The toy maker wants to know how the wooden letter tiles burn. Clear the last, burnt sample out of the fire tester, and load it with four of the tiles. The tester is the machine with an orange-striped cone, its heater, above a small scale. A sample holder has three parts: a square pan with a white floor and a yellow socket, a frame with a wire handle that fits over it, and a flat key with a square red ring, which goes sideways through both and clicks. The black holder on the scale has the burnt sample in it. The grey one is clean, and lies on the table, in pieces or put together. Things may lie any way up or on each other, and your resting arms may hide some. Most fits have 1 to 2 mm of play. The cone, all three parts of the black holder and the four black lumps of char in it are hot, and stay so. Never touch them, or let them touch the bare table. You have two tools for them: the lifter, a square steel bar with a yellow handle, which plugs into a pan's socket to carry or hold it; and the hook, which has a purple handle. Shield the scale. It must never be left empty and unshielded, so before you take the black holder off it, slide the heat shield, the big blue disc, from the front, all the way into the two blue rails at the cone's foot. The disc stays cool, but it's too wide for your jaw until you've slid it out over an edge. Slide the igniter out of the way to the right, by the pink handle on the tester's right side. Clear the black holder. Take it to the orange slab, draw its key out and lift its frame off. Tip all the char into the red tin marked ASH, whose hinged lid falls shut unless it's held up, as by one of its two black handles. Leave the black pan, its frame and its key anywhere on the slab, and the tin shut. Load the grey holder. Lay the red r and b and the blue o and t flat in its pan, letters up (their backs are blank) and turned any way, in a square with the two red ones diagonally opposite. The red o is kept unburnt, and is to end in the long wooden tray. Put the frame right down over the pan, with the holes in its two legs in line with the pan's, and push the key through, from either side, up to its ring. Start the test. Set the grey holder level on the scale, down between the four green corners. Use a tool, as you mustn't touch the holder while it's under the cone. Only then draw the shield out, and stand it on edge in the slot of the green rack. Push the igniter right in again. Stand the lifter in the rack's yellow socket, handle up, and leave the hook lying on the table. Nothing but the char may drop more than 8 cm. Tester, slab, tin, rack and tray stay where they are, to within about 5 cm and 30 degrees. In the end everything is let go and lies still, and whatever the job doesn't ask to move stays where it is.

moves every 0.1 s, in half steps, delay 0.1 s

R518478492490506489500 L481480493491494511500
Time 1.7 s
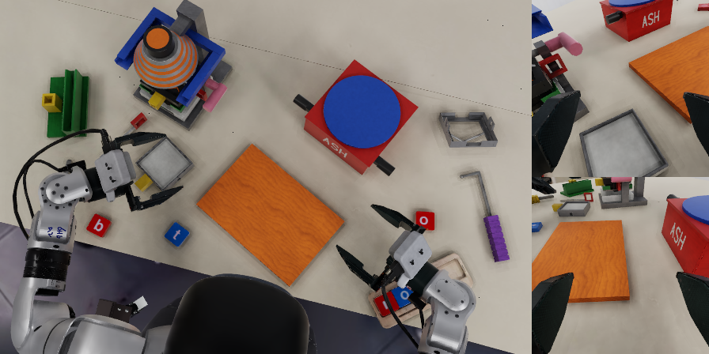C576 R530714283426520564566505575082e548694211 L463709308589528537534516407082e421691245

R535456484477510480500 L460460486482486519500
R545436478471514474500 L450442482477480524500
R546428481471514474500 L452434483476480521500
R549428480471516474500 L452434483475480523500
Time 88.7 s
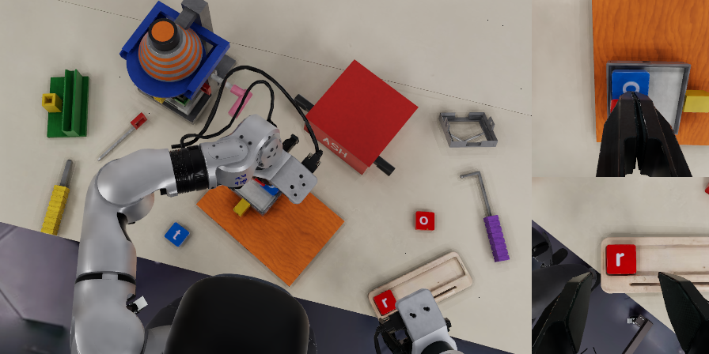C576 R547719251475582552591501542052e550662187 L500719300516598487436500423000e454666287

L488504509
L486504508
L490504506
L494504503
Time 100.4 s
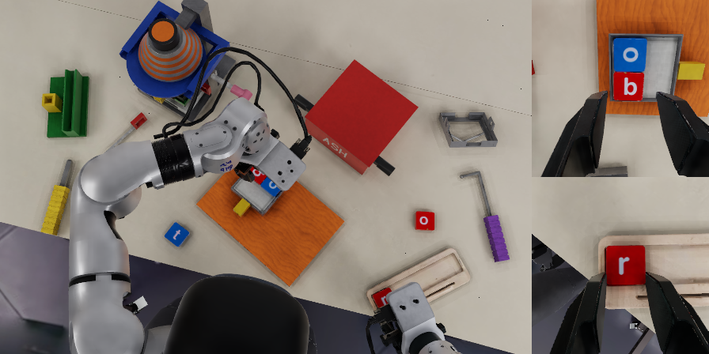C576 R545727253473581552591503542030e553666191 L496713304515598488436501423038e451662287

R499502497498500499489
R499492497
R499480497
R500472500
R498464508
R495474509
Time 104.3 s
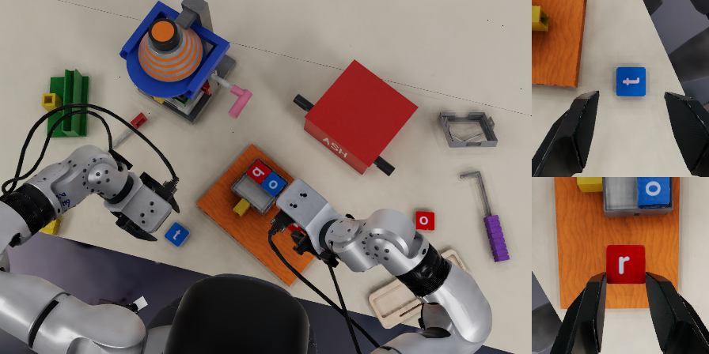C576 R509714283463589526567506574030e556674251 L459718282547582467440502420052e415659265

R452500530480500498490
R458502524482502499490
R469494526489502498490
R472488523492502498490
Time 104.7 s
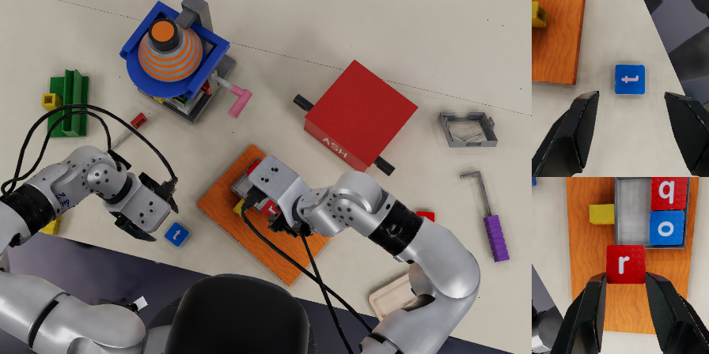C576 R500715287464592514565514575030e550665262 L459719282547582467441502419052e415659265

R482486519
R485490517
R487494518503502499490
R486498515
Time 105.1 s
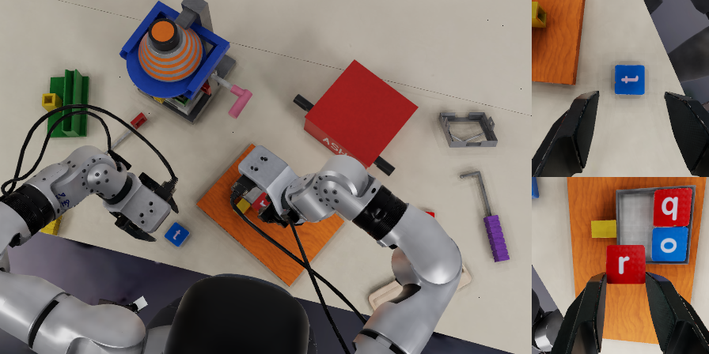C576 R497715289465593510565517574030e545666265 L459719282547582467441502419052e415659265

R489500514501500498490
R490502517
R491502516501498498490
R494496515
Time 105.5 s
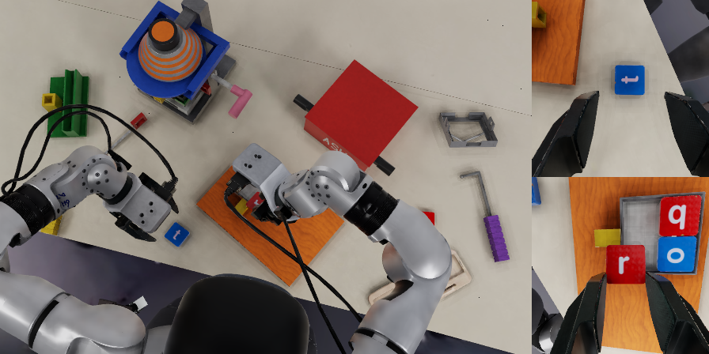C576 R495717290464593507565519573030e543667267 L459719282547582467441502419052e415659265

R497492512e497484505
R498490511e498484503
R498488511507500500490
R497488510507500500490
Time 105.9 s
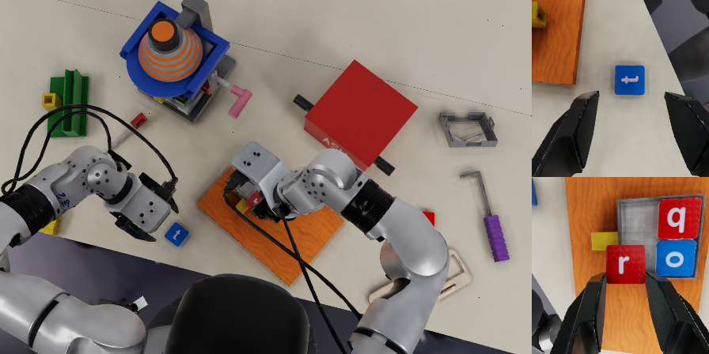C576 R495718291465593507566519573030e542666267 L459719282547582467441502419052e415659265

R498488511505498499490
R494490506
R497494505
R500498504
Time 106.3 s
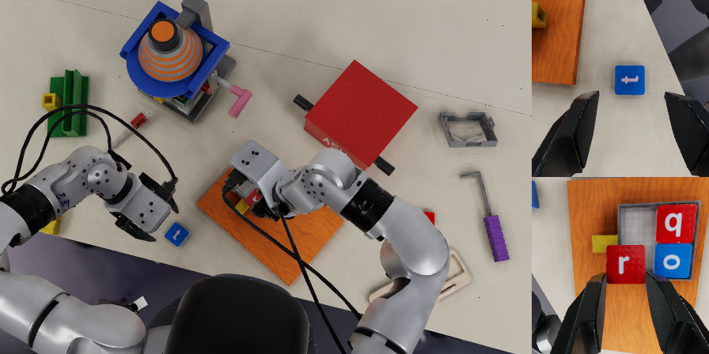C576 R495717291465593508565518574030e542665268 L459719282547582467441502419052e415659265

hold
hold
hold
hold
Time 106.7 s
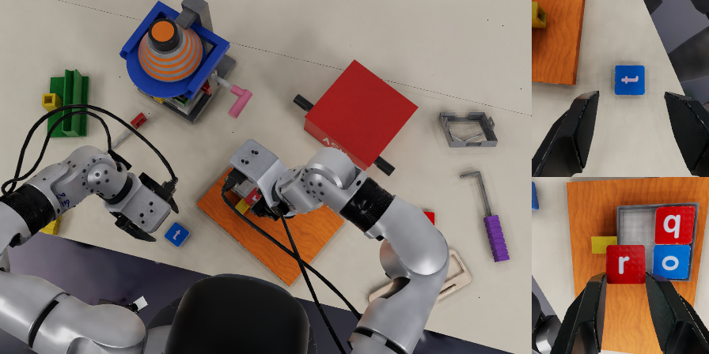C576 R495716292465593508565518574030e542665268 L459719282547582467441502419052e415659265

R501504503499502502490
R503510506
R503514506
R502518504
R500514500
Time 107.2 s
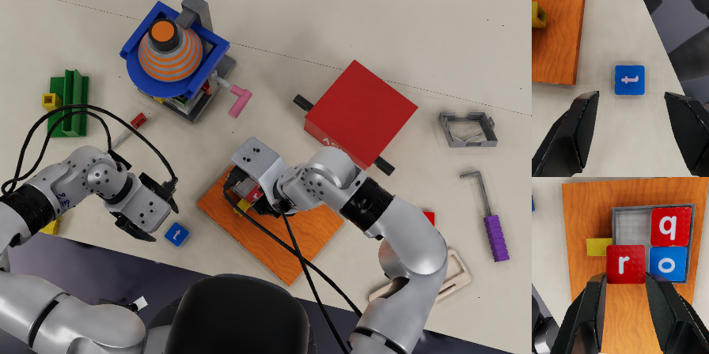C576 R495717293465593508565518574030e541666268 L459719282547582467441502419052e415659265

R501510498
R501506498
R501506498
R504506500
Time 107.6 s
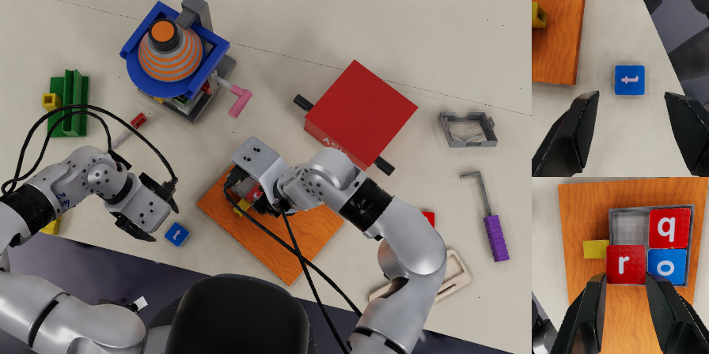C576 R495718293464593509565518573030e541666268 L459719282547582467441502419052e415659265

R507506504
R511506509
R512506512
R509502508
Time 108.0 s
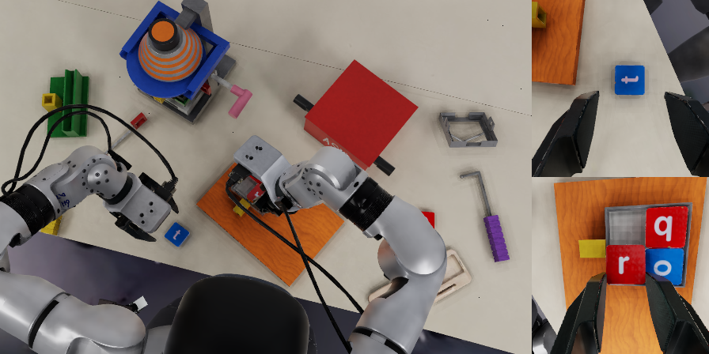C576 R496719294464593508565519573030e541666268 L459719282547582467441502419052e415659265

R506500506
R503500502
R505500503
R503500502500502500514
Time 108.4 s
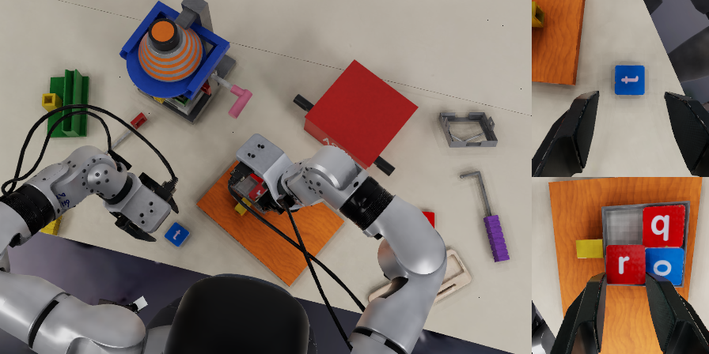C576 R496719294464593508565519573030e541666268 L459719282547582467441502419052e415659265

R503500502500502500510
R502500504500502500506
hold
hold
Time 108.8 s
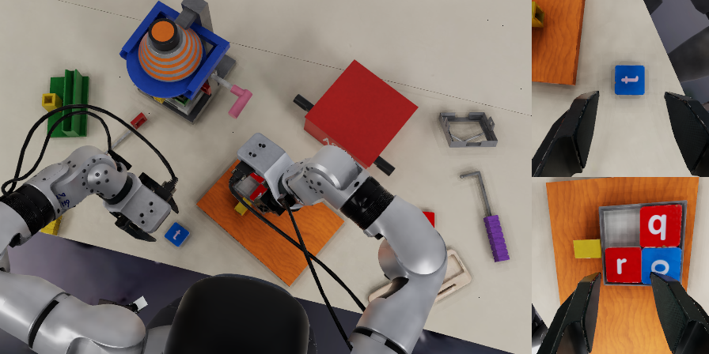C576 R497719295464593508566519573039e541666268 L459719282547582467441502419052e415659265

hold
R503484499
R504468498
R505458496
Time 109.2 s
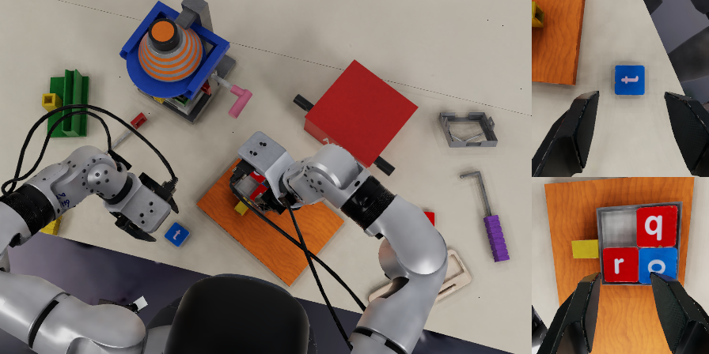C576 R498718295465593509566518573039e541665268 L459719282547582467441502419052e415659265

R500454493
R499470495
R497486494
R498498496
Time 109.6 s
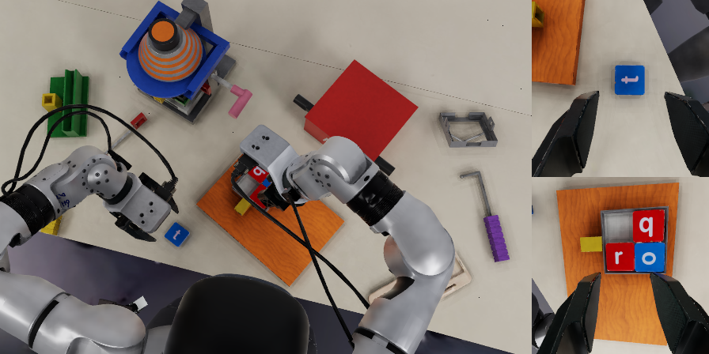C576 R498712295465593509566517573039e542662268 L459719282547582467441502419052e415659265

R498498496
hold
hold
hold
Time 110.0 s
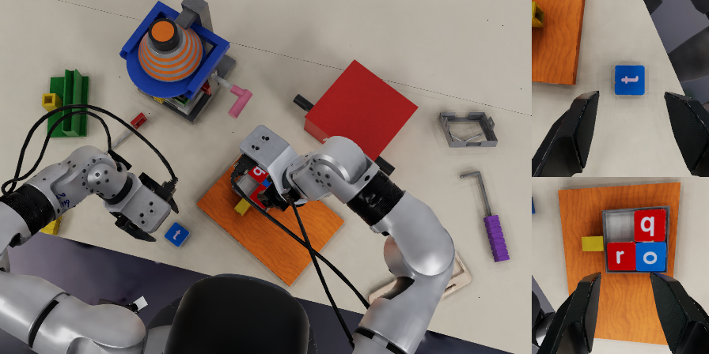C576 R498712295465593509566518573039e542661268 L459719282547582467441502419052e415659265

hold
hold
L502510497
L505522496
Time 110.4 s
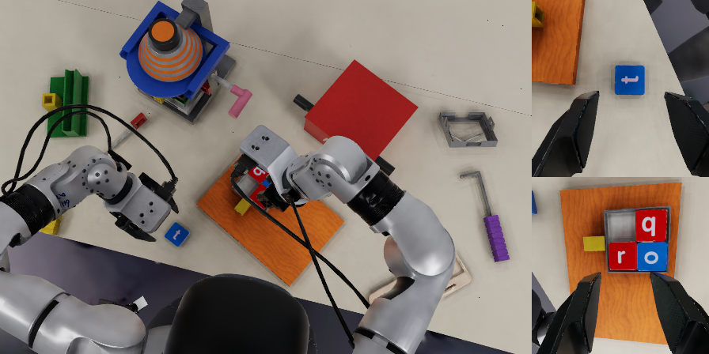C576 R498711295465593509566518573039e542661268 L459719282547582467441502419052e415659265

L506530494
L505532496
L505532496
L504532498
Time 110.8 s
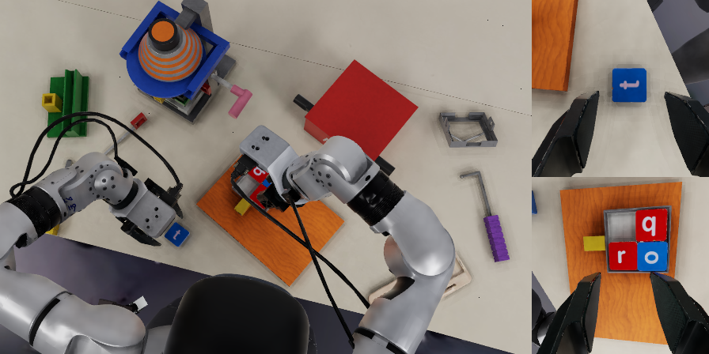C576 R498711295465593509566518573039e542662268 L460724280548581466441502420052e416662265

L501522498
L500510500
hold
L500502500500500500466
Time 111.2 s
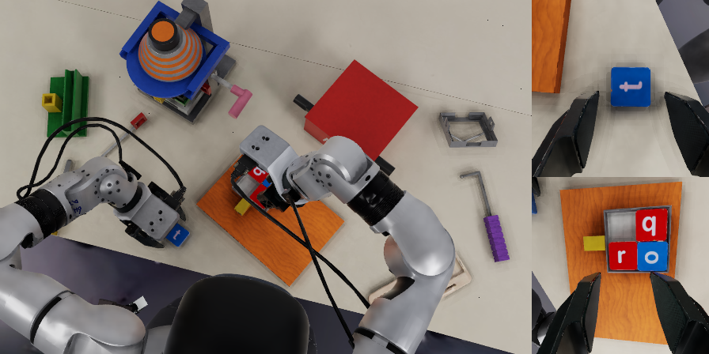C576 R498711295465593509566518573039e542662268 L461727280547582467441501419052e416664266

L500500500500500500466
L500500500500500500479
L501500498500500500489
L500500500500500500489
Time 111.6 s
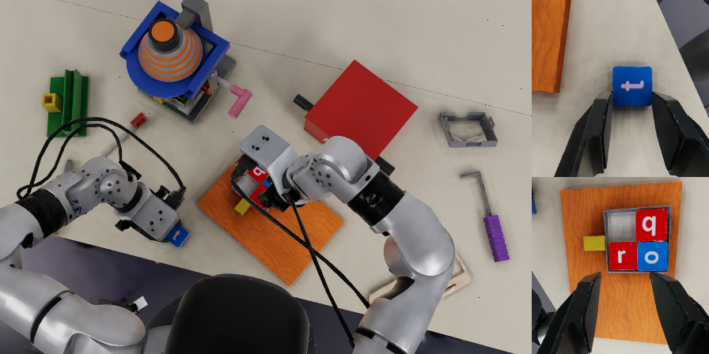C576 R498711295465593509566518573039e542662268 L461727280547582467441501419029e416664266

L500500500500500500489
L500480500
L500460500
L503466499
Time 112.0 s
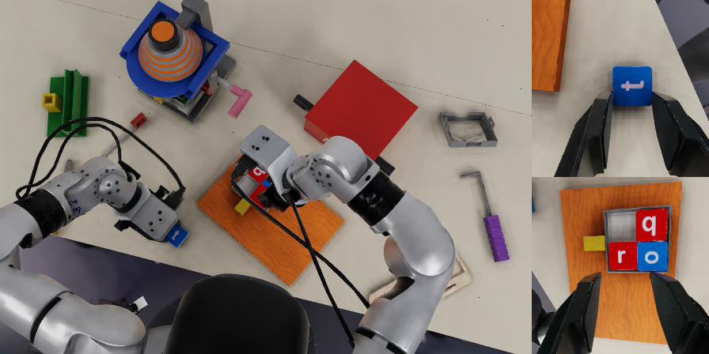C576 R498711295465593509566518573039e542662268 L460726280546582467441501419029e416663266

L509480501
L506492501
L503494502
L505494503
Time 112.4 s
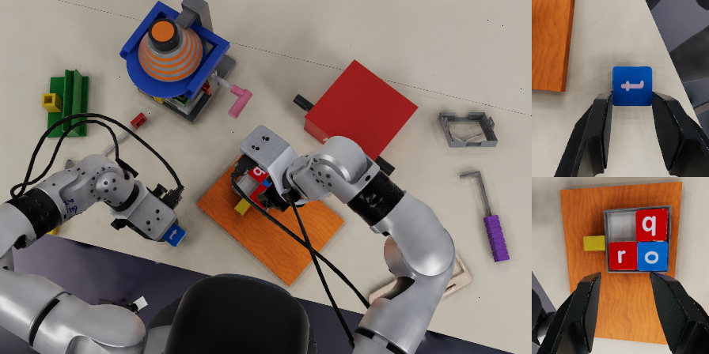C576 R498711295465593509566518573039e542662268 L460723280546582467440501420029e415661265

L505494503
L503496502
hold
hold
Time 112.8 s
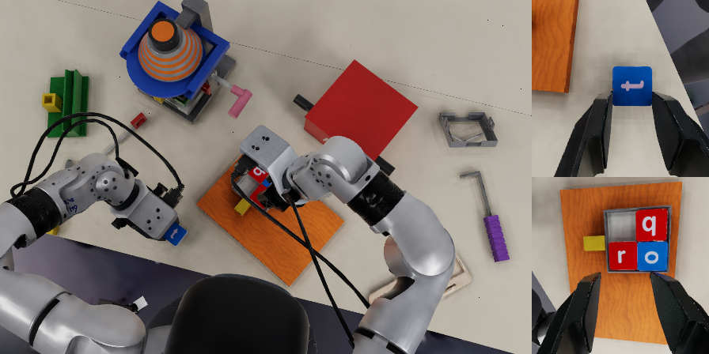C576 R498711295465593509566518573039e543662268 L460722280547582467441502419029e416661266

hold
R530498497 L513492521501498510490
R558498492 L527484544502496520490
R570498492 L531482551502494524490
R568498491502496497500 L526484550500492528490
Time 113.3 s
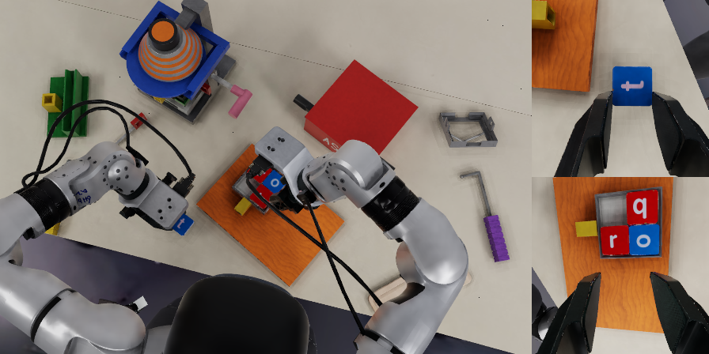C576 R504711294464593508567521571039e547661265 L464720285542585469441499419029e418661269

R571498490502496497500 L526484555501492531490
R568500491 L524486554502494529490
R569502489e535474460 L525486552502494529490
R572502489e533476457 L532484552502496529490
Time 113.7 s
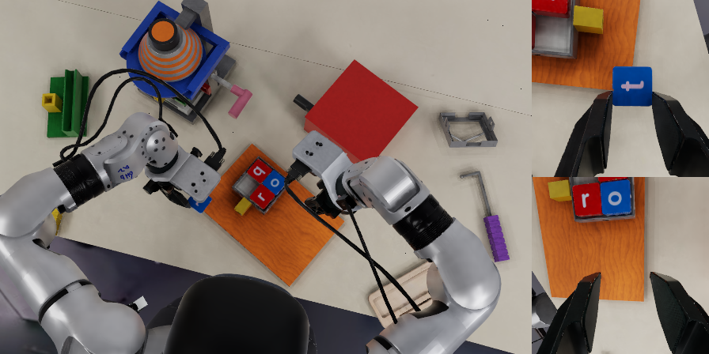C576 R517710292464593508567520571039e554658258 L471716294530590469443491418029e427663277

R569502489503494499500 L533482550503496527490
R541504494503494499500 L536488533503500518490
R515504497501494498500 L538490515504504509490
R503504499 L538492506502508504490
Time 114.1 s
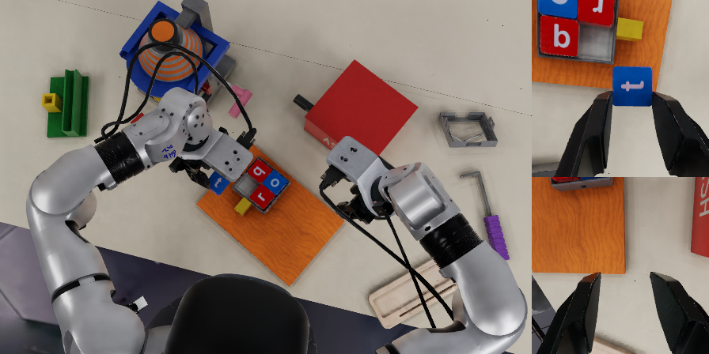C576 R527710291464593508567520572039e558655252 L479713299519593468444484419029e438663284

R503502502 L534492506503506502490
R501502503 L528492507503506502490e529482510
L519494507503504502490e521480508
L515502502
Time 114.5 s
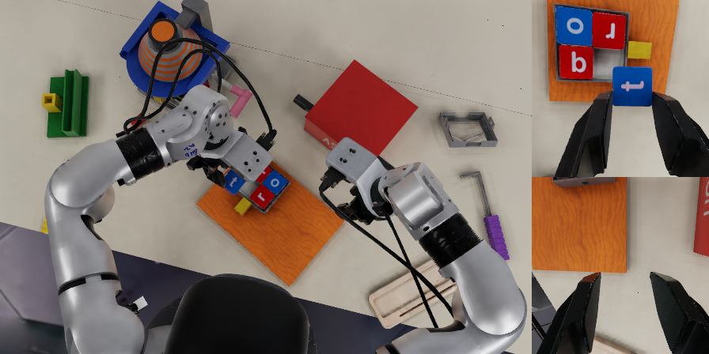C576 R527711290464593507566520573039e558655252 L484712300517593468441484421029e443662286

L513512498500504500490
L515512502
L514512504
L511514504503502499490
